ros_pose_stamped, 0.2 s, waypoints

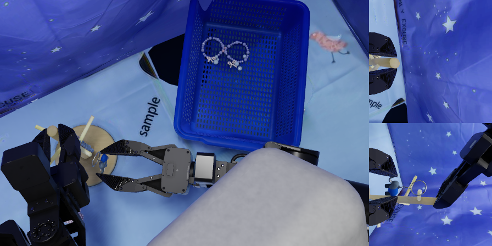R 303 121 193, 54 84 -9, 84 -54 0, 35. L 377 166 268, 78 -10 -61, -13 -99 0, 19. Camera 158 26 1012, 18 -9 -98, -44 -90 0
right_pose: {position: {x: 0.3035, y: 0.1213, z: 0.1934}, orientation: {x: -0.647, y: -0.355, z: -0.593, w: 0.322}}
right_gripper: {position: 0.0351}
left_pose: {position: {x: 0.3772, y: 0.1662, z: 0.2679}, orientation: {x: 0.897, y: -0.058, z: 0.438, w: 0.028}}
left_gripper: {position: 0.0186}

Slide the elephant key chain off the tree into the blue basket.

right_pose: {position: {x: 0.2999, y: 0.1182, z: 0.1961}, orientation: {x: -0.644, y: -0.361, z: -0.591, w: 0.326}}
right_gripper: {position: 0.0186}
left_pose: {position: {x: 0.3774, y: 0.1664, z: 0.2679}, orientation: {x: 0.897, y: -0.058, z: 0.437, w: 0.028}}
left_gripper: {position: 0.0000}
